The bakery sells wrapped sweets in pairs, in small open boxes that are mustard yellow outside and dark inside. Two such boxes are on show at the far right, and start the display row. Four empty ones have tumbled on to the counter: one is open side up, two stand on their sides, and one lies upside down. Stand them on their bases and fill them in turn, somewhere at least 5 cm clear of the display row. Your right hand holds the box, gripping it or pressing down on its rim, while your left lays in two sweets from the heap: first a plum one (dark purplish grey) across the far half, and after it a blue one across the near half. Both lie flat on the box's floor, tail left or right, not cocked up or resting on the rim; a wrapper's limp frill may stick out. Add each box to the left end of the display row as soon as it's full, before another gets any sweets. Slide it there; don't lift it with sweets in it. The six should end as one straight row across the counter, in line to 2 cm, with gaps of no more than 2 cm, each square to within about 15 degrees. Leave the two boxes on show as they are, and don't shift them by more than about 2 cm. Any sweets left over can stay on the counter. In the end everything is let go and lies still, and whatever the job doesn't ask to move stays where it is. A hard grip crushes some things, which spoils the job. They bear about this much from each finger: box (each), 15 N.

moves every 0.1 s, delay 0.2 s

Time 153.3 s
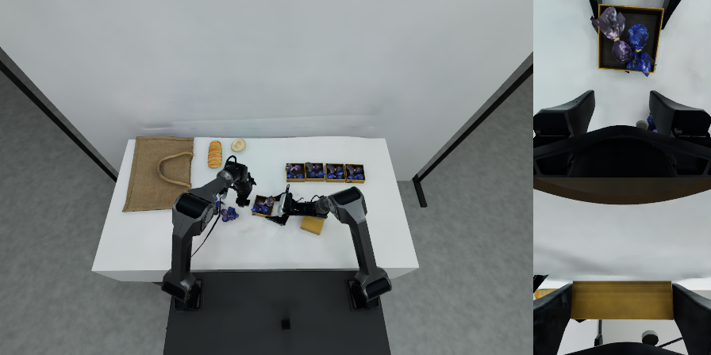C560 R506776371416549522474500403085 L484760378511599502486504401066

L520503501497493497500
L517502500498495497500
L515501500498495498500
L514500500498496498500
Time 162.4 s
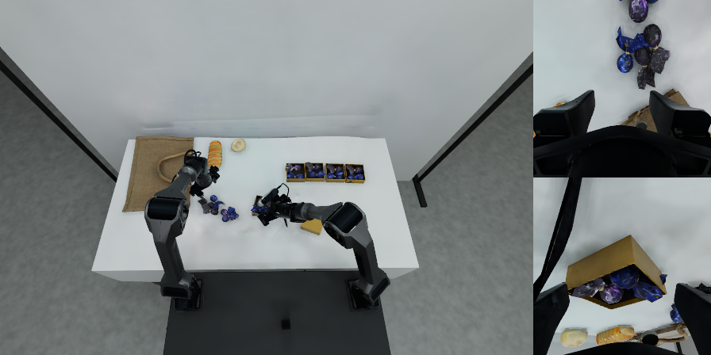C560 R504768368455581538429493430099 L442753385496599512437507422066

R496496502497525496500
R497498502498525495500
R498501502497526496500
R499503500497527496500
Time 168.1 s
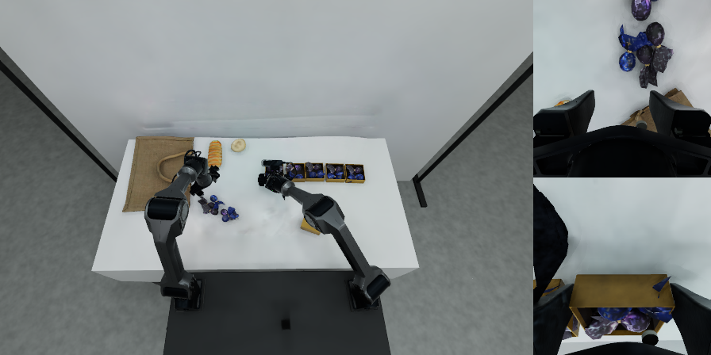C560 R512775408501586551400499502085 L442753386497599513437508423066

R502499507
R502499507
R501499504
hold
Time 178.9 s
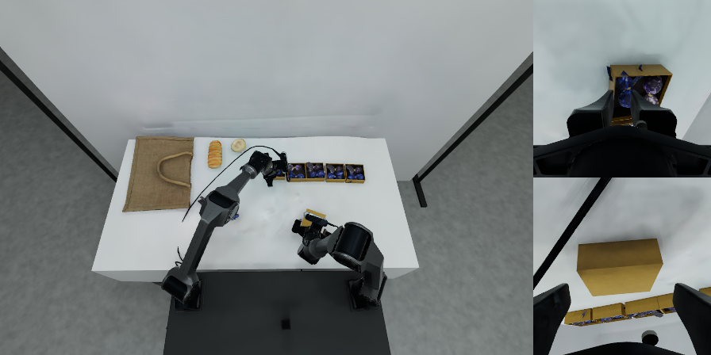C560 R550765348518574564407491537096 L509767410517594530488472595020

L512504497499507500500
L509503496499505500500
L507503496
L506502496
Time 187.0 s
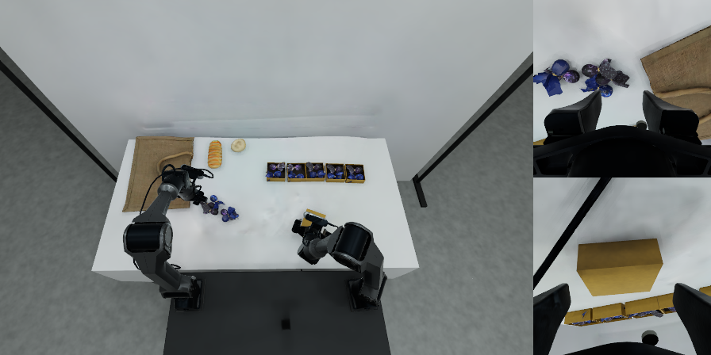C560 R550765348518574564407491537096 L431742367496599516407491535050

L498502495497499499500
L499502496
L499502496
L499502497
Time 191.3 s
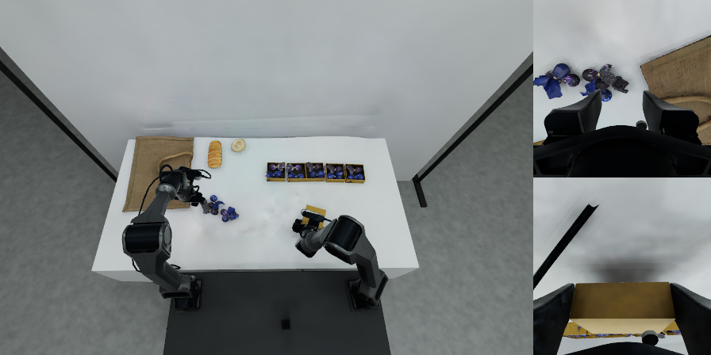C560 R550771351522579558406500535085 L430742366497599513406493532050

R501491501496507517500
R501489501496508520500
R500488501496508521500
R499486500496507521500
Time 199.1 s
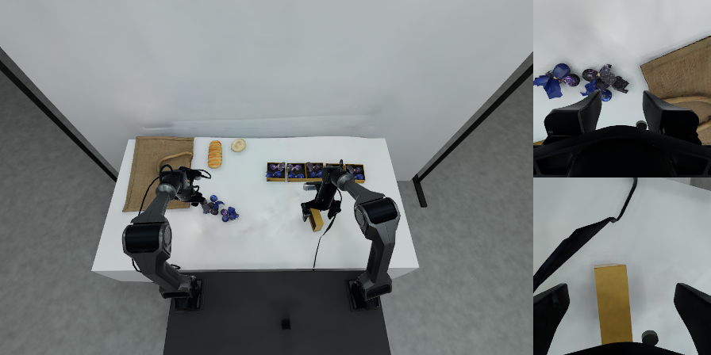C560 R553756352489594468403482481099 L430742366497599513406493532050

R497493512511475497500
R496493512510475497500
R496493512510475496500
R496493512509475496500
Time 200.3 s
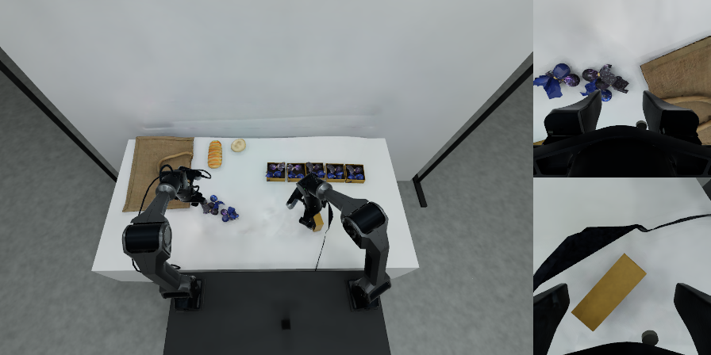C560 R552754353525596488447503415099 L430742366497599513406493532050

R496495507504475494500
R497495506503475494500
R496495506503475494500
R495494506503475494500
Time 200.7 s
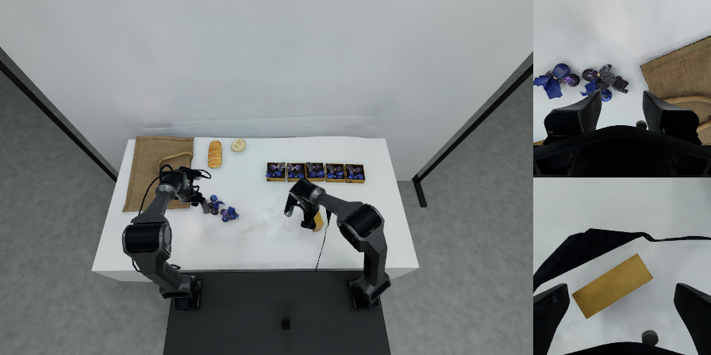C560 R552753354535594497473508404099 L430742366497599513406493532050

R495494507503475493500
R494494507502475493500
R494494507502475493500
R495495506502482496500
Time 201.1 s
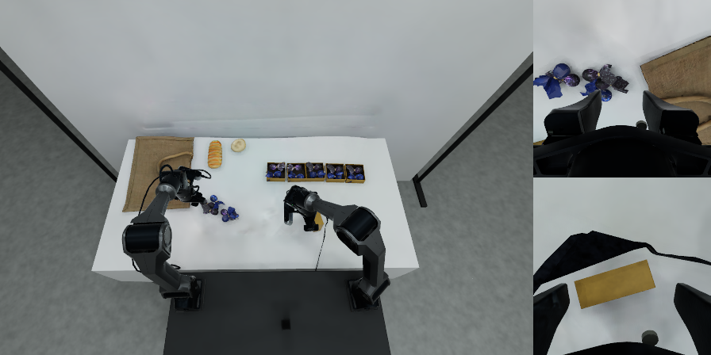C560 R552753354542590506496509400099 L430742366497599513406493532050

R495496506502490499500
R496496506502495502500
R496497505502497503500
R496497505502498503500
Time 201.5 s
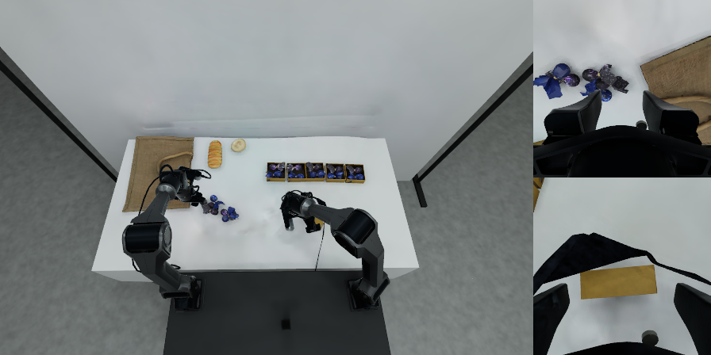C560 R551752354547587515517508402099 L430742366497599513406493532050

R496497505502498502500
R497497504
R498498503
R498498502
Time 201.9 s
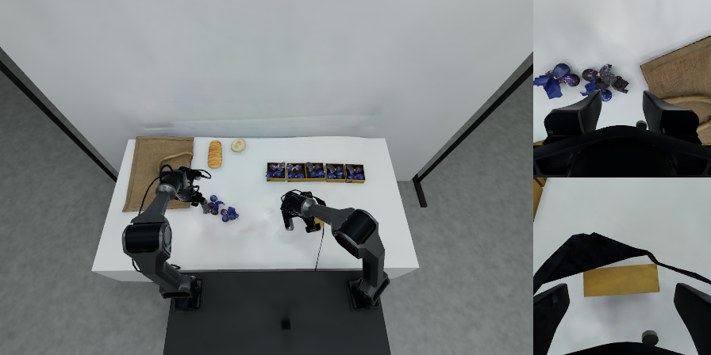C560 R551752355546587517518509402099 L430742366497599513406493532050

hold
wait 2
R502505502497498499500
R504510503493496497500
R508523504492496496500
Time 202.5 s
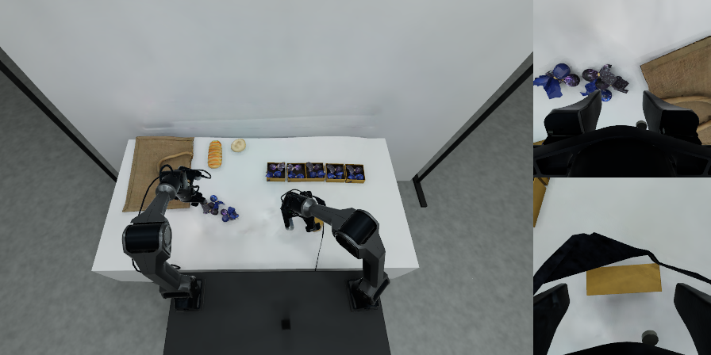C560 R551751356545588518519510402099 L430742366497599513406493532050

R510532504492498496500
R509531502494499497500
R508527501497500498500
R507524500
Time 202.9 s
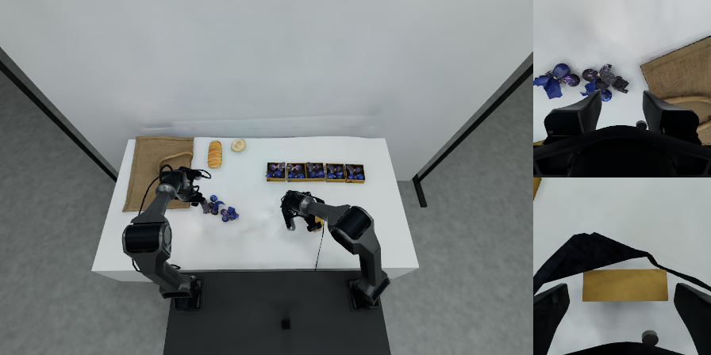C560 R552757357547587514524503403099 L430742366497599513406493532050

R507518499
R507512498
R506508497
R505506497498501498484
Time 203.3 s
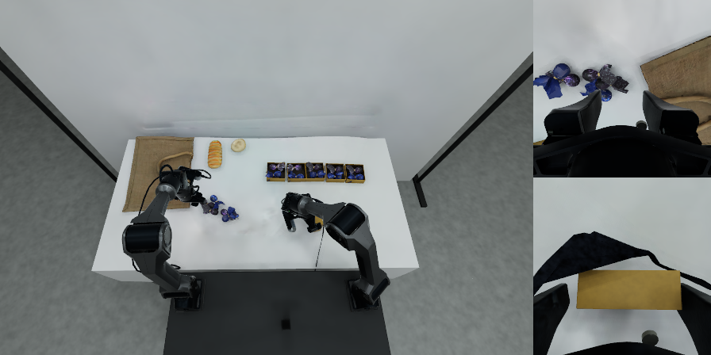C560 R553762358547587514525502403099 L430742366497599513406493532050

R506506496498501498484
R505505497498501499492
R504503497
R503503497
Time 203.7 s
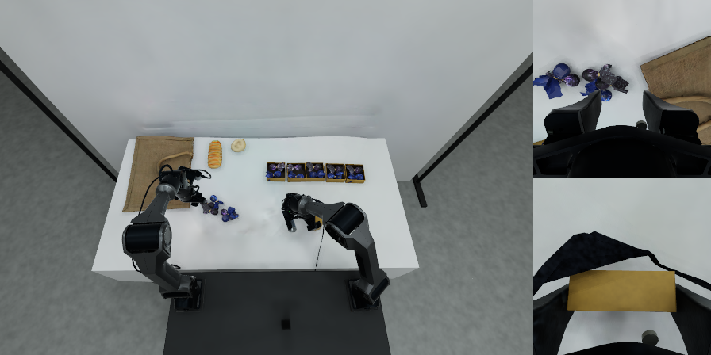C560 R553763358547587513525501403085 L430742366497599513406493532050

R503503498
R502495498
R501487498
R501482498
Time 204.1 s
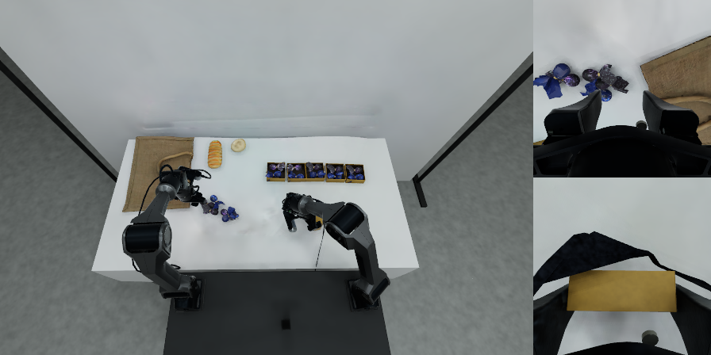C560 R554764358548587513525501403085 L430742366497599513406493532050

R500478498
R497481499
R496486500
R495490501
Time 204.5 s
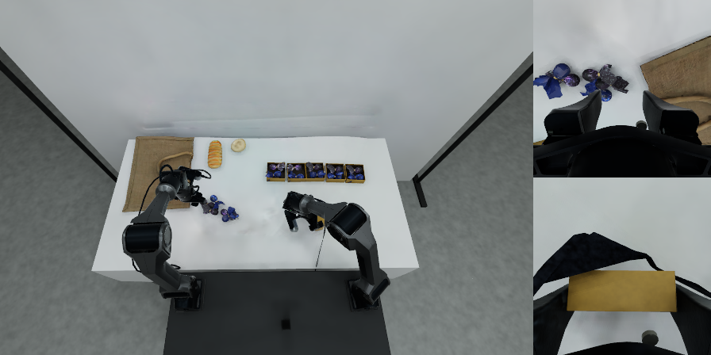C560 R555761357549586511524499403085 L430742366497599513406493532050

R495491502
R495491502
R495491502
R495493502
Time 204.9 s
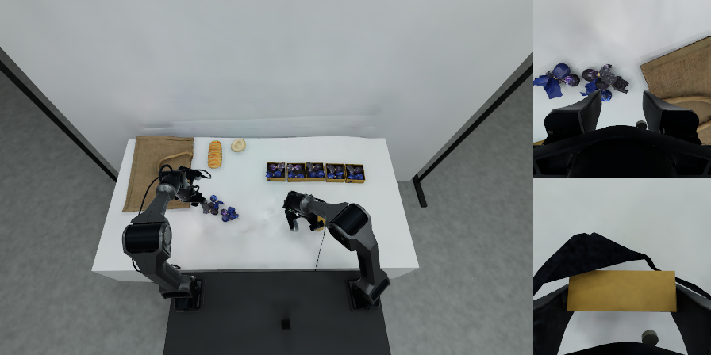C560 R556760357549586511524499403085 L430742366497599513406493532050

R496495502
R497497501
R498499500
hold
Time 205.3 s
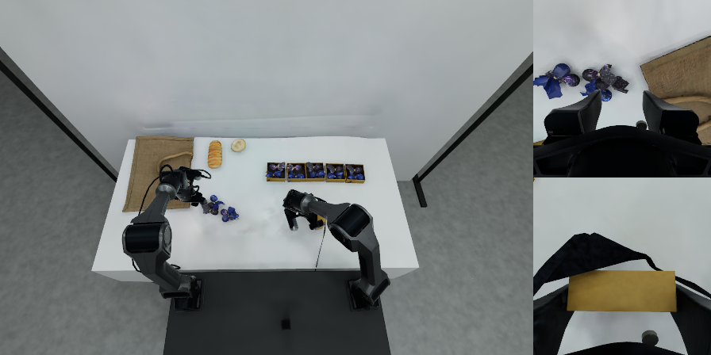C560 R555758357548587512524500403085 L430742366497599513406493532050

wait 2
R497500502503500502500
R495499504506499505500
R490498507511498511500
R486498509514497515500
R483497510515496517500
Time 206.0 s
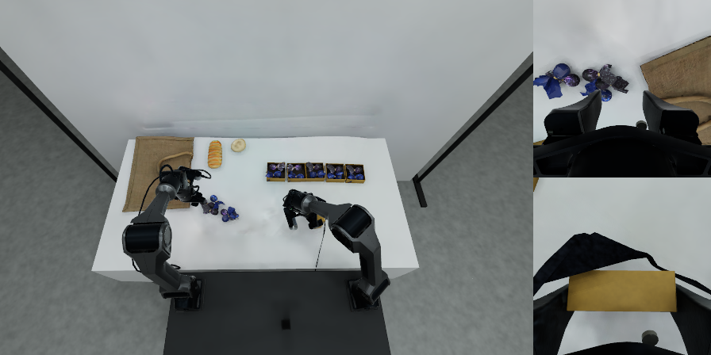C560 R553757358545588514524504403085 L430742366497599513406493532050

R480496510515496518500
R478496508514496520500 L501502500500496500500
R477496507514496521500 L503504500500493499500
R476496505512496522500 L506508501499486499500
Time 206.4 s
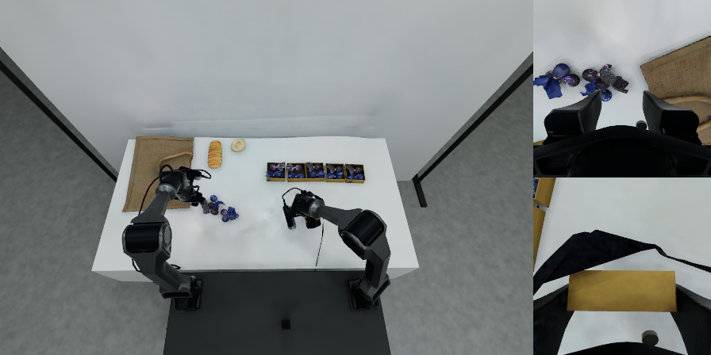C560 R548755361527592529524523406085 L430742366497599513406493532050

R474496504511496523500 L508511501499481498500
R473497504509497524500 L509513502499478498500
R474499505508498524500 L509513503499477498500
R474501505505499525500 L509513502499477499500
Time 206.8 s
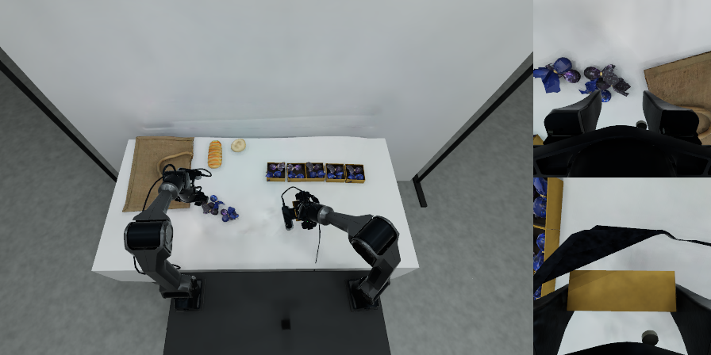C560 R540754362503591541520540410085 L432745366497599511402495517050

R473503504503499525500 L510512503500477499500
R472504504501499526500 L510512503500477499500
R472506503499500526500 L510512504500476498500
R473510502496500525500 L509512503500476498500
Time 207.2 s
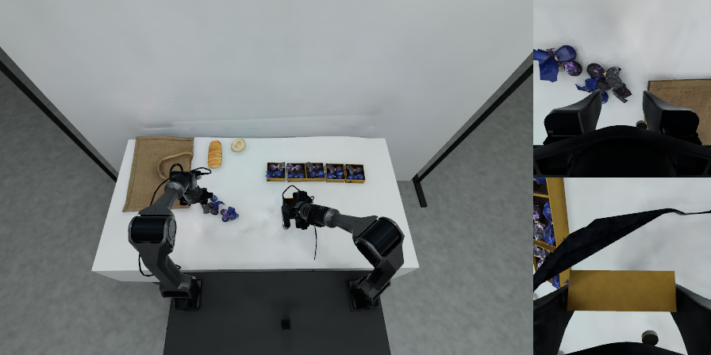C560 R532754363479586546508549413085 L435749366496600507400497491050

R474514501494500525500 L509511504500477498500
R475515500491500525500 L510511504500477498500
R474516499490499524500 L511511504500477498500
R475517498488500524500 L511512504500476498500
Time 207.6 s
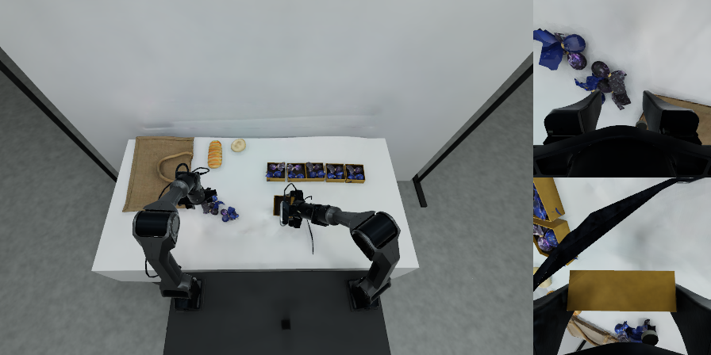C560 R523755365457578545494547412085 L438753366496600504406498465050

R474516499489499524500 L511512504500476498500
R473515502488499524500 L511512504500476498500
R474515502488499524500 L512511504500476498500
R476517501487499524500 L512511503500476498500
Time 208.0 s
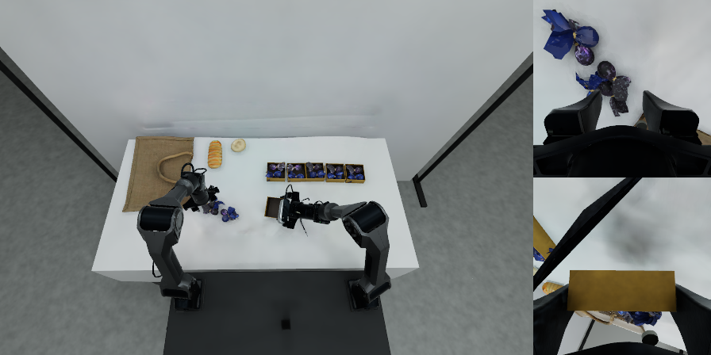C560 R516761365440571536483533407085 L440757366496600502419498442050

R479518499486499523500 L512511503500476497500
R486512498490499517500 L509508503500484498500
R489510497491499514500 L508507503500485498500
R491510497492499513500 L508507503500486498500
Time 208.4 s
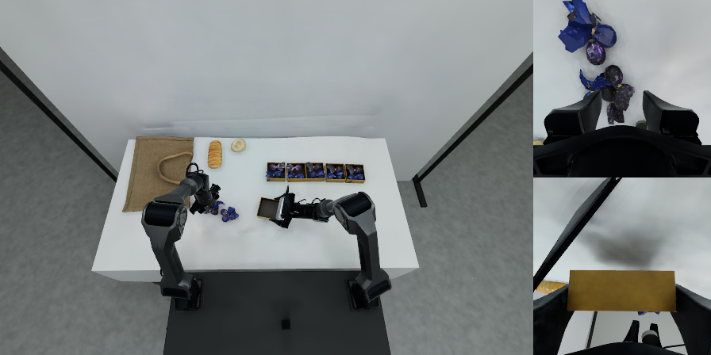C560 R509768366425560528476515404085 L443761366498600500436498423050

R491511496492499513500 L508507502500485498500
R494507496494499510500 L507505502500490499500
R496506496496499507500 L505502502501494500500
R498506497498499505500 L503501502
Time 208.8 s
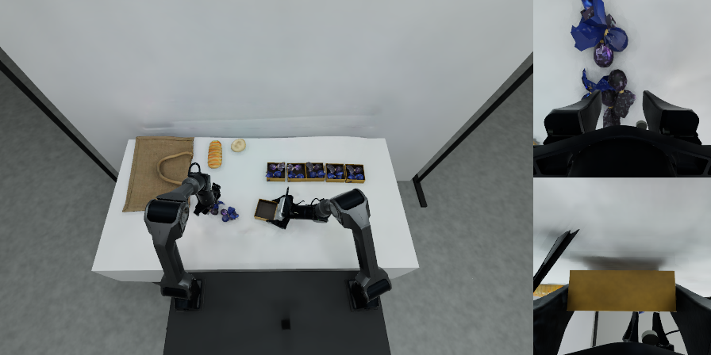C560 R507772366419553524475505403085 L445763367499600498449498414050

R498507498498499504500 L502500502
R499508498498499503500 L502500501
R499508498499499503500
R499508497
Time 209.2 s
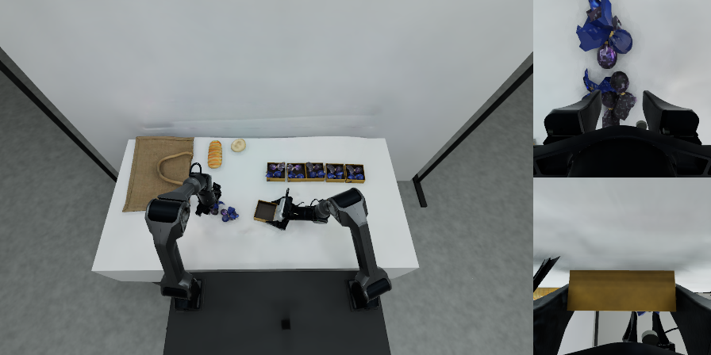C560 R506774366417551522475502403085 L446764367499600499452498412050

R500508496
R501508496
R502508496
R502508496
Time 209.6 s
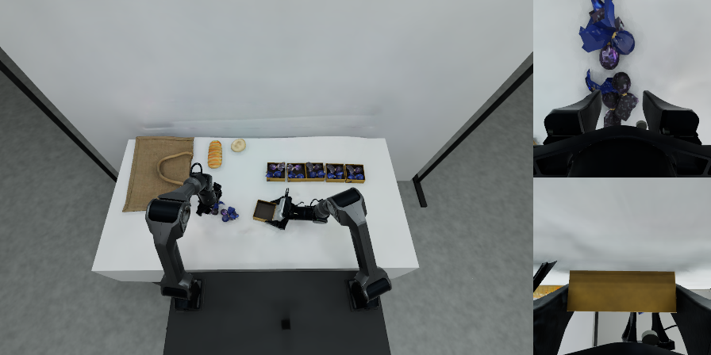C560 R505774366416549522475502403085 L446764367499600499452499412050

R502507496
R502507496
R502507496
R502506496
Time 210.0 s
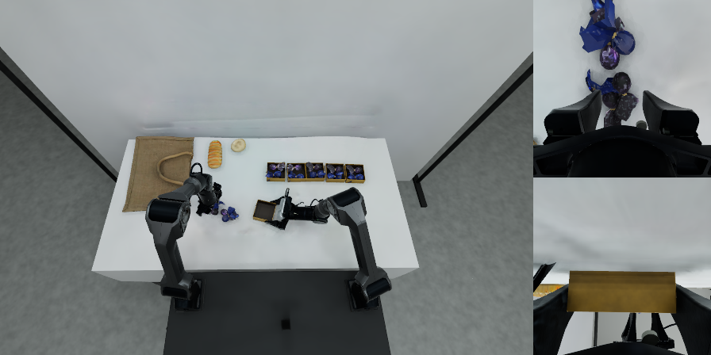C560 R505774366415548522476502403085 L446764367499600500452499412050

R502506497
R502506497
R502506497
R502505497 L499510500500500500488
R502505497 L499520501500500500488
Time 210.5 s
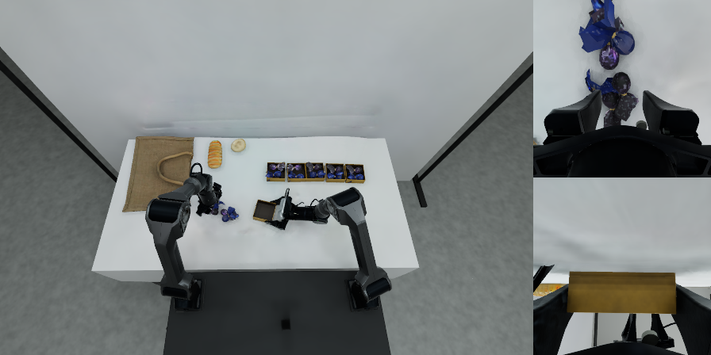C560 R505774366415547522476501403085 L446764367499600499452499412050

R502505497 L500531500499500500494
R501505497 L499539499
R501504497 L499534499
R502504498 L499527500
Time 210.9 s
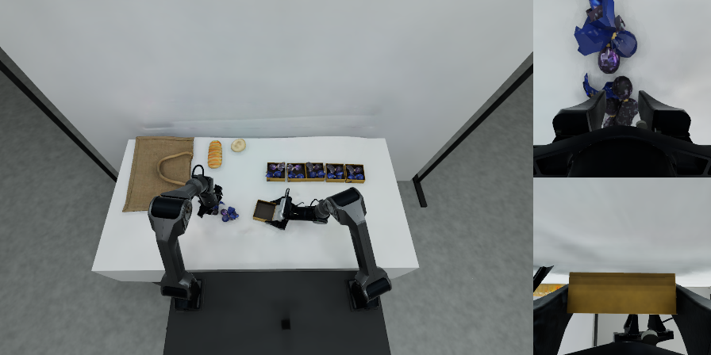C560 R505774366415547522476501403085 L447770367499600499452499412039

R502504498 L498515500
R502504498 L498507500
R501504498 L498503500500500500482
R501503498 L498502499500499500482
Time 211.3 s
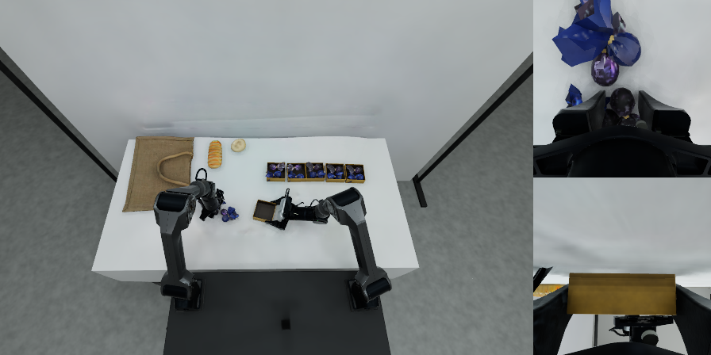C560 R505774366415547522475501403085 L447778367499600499452499412039

R501503498 L498502499500499500491
R501503498 L498502499499499500494
R502503498 L498502499499500500494
R502502499 L498502499499500500494
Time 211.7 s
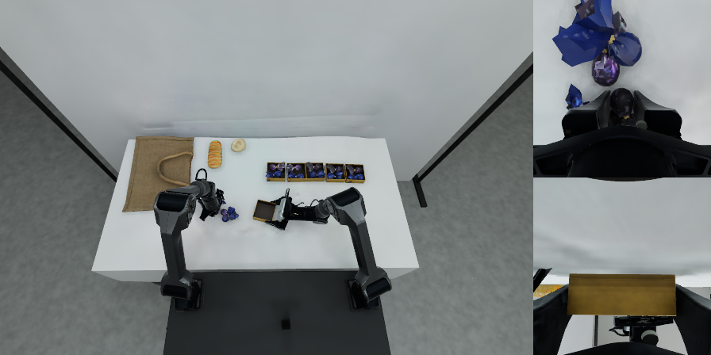C560 R505775366415547522475501403085 L447778367499600500452499412027

R501502499 L499493499500500500504
R501501498 L499484499
R501501499 L504467500499499498500
R500501500 L509451501499499496500
L517448501498499493500
L523451503499499491500
L523462503499500492500
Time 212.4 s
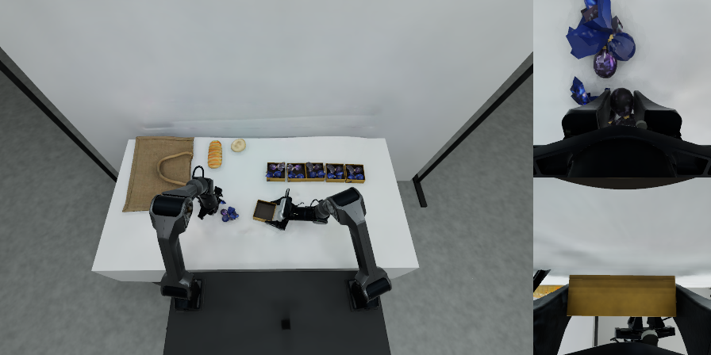C560 R505775366415548522475501403085 L447769367501600498454499411027

L520470502499501493500
L514480502500501495500
L509486502501501497500
L507489503
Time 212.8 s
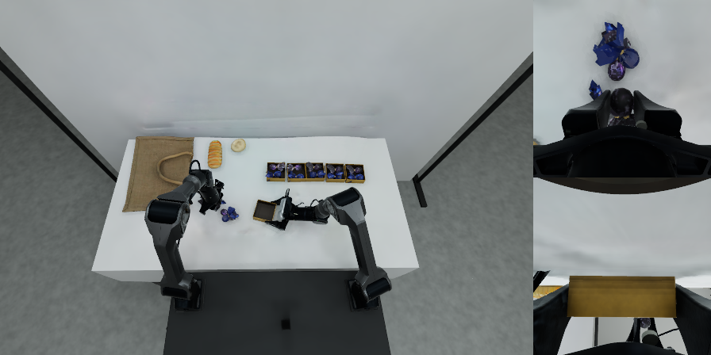C560 R505775366415548522475501403085 L452760367508600496455500411027

L506490504
L506491503
L506491504
L505492504
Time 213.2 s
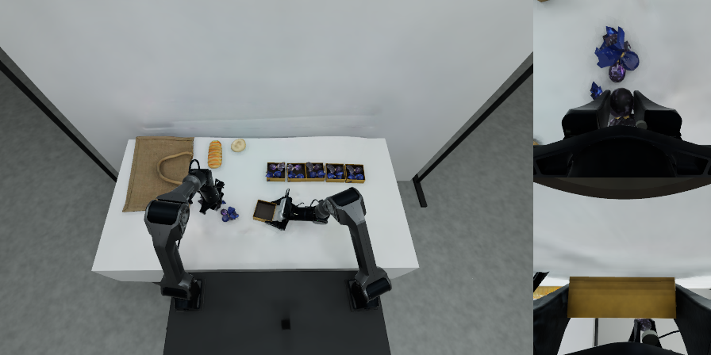C560 R505775366415548522475501403085 L452759367509599495455500411027

L503495503
L502498501
hold
hold
